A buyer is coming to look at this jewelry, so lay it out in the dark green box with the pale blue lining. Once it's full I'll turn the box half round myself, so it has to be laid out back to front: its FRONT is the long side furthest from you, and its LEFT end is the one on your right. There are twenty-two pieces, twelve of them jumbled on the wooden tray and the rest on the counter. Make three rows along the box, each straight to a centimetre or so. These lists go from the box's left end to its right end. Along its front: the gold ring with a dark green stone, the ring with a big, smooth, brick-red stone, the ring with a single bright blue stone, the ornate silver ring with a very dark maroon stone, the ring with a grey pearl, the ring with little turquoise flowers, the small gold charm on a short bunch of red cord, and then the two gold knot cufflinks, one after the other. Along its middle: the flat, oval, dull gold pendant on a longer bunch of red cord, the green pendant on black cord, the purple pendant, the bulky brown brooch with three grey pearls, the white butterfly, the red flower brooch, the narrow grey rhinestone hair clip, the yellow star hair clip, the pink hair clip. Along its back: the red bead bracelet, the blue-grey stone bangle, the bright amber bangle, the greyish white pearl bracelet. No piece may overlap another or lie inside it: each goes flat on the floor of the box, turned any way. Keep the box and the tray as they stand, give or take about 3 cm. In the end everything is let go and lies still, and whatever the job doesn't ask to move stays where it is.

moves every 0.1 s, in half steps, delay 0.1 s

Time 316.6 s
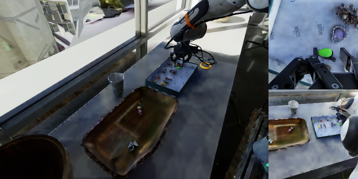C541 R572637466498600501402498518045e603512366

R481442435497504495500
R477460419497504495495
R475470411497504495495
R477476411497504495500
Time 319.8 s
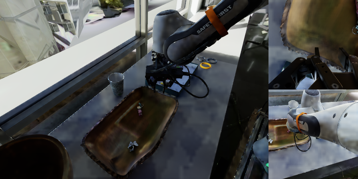C541 R526620380500600499402500518040e614491331

R469500435
R466500434
R466500432
R461502427
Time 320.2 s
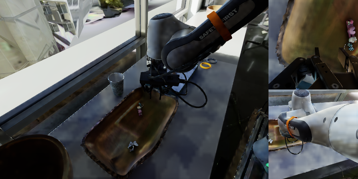C541 R521620370500600499402500517040e613491330

R465502438
R461504437
R457504436
R451506429
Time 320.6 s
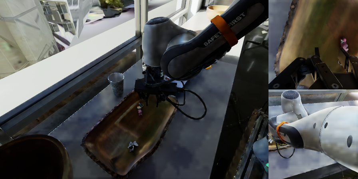C541 R516619359500600499402500517040e613491328

R454508443
R450510442
R447514440
R441514432
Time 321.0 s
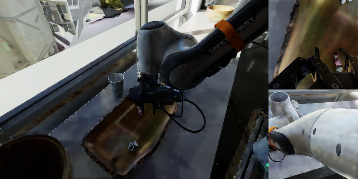C541 R511619348499600499402499517040e611491326

R448514442
R447516438
R446518436501504498500
R443518433503504497500
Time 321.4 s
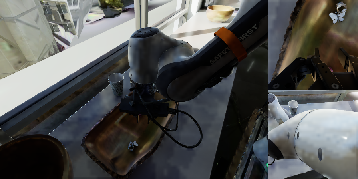C541 R505620337499600499402499517040e607493324

R448518442503504497500
R451518448503506495500
R457518455503506495500
R460518462503506495500
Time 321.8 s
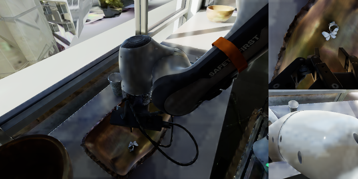C541 R499621327498600499401498517040e603494322

R472516476503506495500
R475516479503504495500
R478514483503504495500
R479514482503504495500
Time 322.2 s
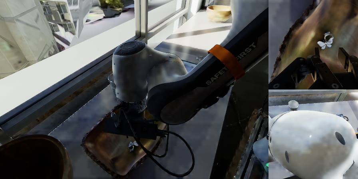C541 R496622323498600499402498517040e600496321

R479514482503506495500
R480516484503506495500
R480516484503504495500
R480516484503504495500
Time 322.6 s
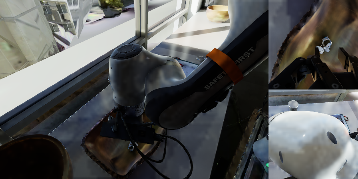C541 R494623320498600498402498518040e598496321

R483514488503504495500
R486512493503504495500
R489510498503506495500
R490508500503506495500
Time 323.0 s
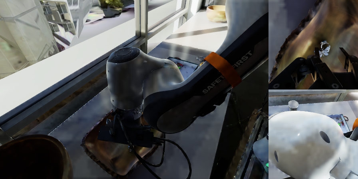C541 R493623318498600498401498517040e597497321

R492508500503506495500
R492508500503504495500
R494508501503504495500
R496506501
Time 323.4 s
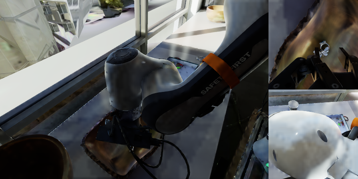C541 R493624318499600499402499519040e596498320

R497504503
hold
hold
R502498501
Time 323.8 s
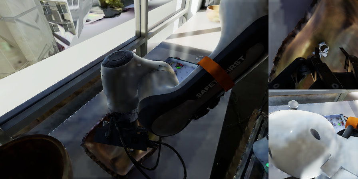C541 R492625318500600500402500520040e595499320

R504498501
R504498499
R504498499
R504498499
R504498499
R504498501
R505512503500502500500
R506526507500506500500
R506542509500508500500
R504552509500510502500
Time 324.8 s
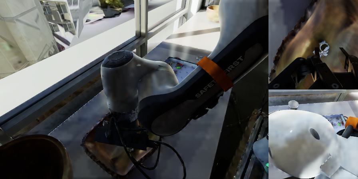C541 R492626319501600500402501521040e594499320

R497558505500508502500
R494556501501504504500
R492550500
R491540498
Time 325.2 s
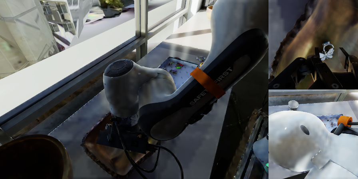C541 R494633320503600500403503524040e591501320

R491534498499502506500
R491530498499502506500
R492526500499502506500
R492524500
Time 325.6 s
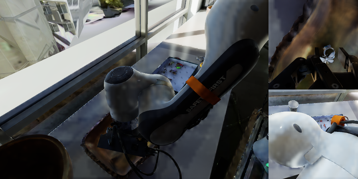C541 R493636320502600500403502524040e589502320

R494522499
R496520499
R498518499
R498514499
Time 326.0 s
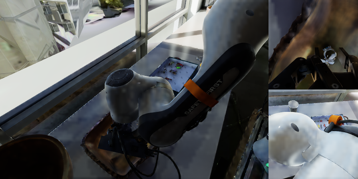C541 R493638320502600500403502524040e588503320

R496512499
R496510499
R494510499
R498510499
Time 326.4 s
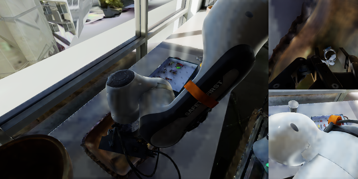C541 R493639320501600500403501524040e588503320

R498506499
hold
hold
hold
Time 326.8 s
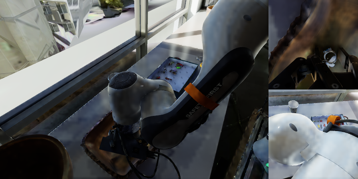C541 R493640320500600500403500525040e588503320

hold
R500498500500500500460
R500498500500500500460
R500498500500500500463
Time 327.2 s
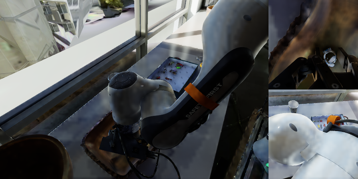C541 R493640320499600500403499525027e588503320

R502500500500500498474
R502500500500500498476
R502500500500500498476
R502500500500500498476
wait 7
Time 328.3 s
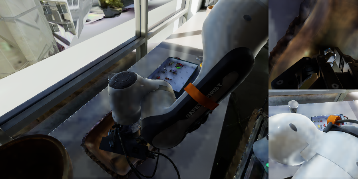C541 R493640320500600500403500525024e588503320

hold
R502474500
R502450500
R505434513
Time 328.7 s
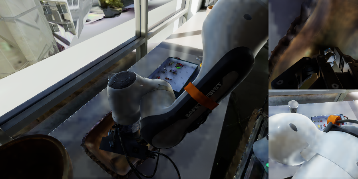C541 R493639320501600500403501525024e588503320

R510426526
R519436547499498502490
R529452563499494502490
R537468573499492502490
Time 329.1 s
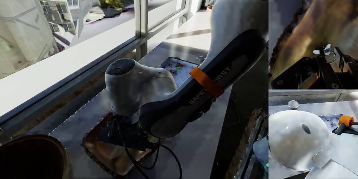C541 R494631324501600501403501525024e592500321

R542476576499492502490
R544480576497492503490
R543480572497492503490
R543480572497492503490
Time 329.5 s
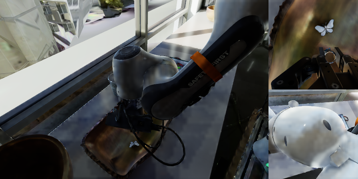C541 R498629335502600502403501523024e596498324

R543482570497492505490
R546482574497492505490
R547484577497492505490
R546484582497490505490
